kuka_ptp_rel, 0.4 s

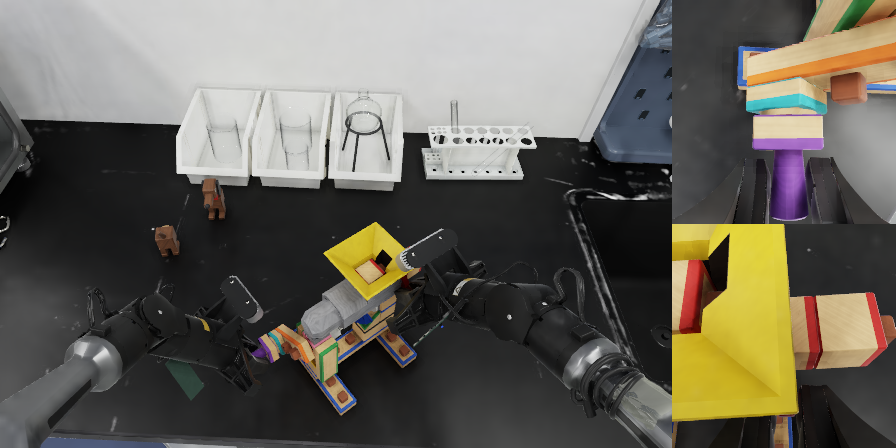R joints 25 97 -68 25 26 -31, 388 -66 163, 55 44 -71, 64 -77 1, 9. L joints -7 95 -51 -41 42 70, 316 164 74, 24 -47 -85, -77 -63 13, 17. Camera -1 24 766, 65 3 -76, 5 -100 0

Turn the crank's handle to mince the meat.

R: GRIP(0.0)
L: PTP_REL {A1 -0.01, A2 -3.61, A3 -7.58, A4 5.60, A5 9.09, A6 -8.68}
L: GRIP(13.2)
